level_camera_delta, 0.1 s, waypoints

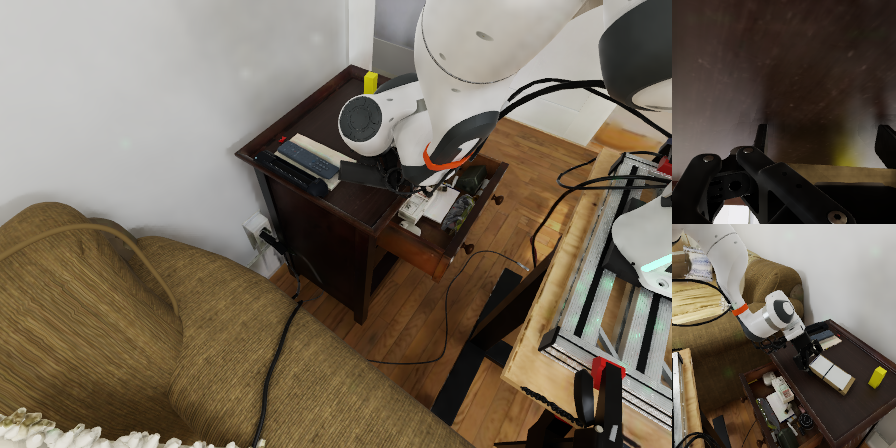R 93 579 643, 19 76 63, -95 -1 30, 80. Camera 587, -3 82 57, 100 4 0

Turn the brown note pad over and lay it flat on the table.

R508496495498503500508
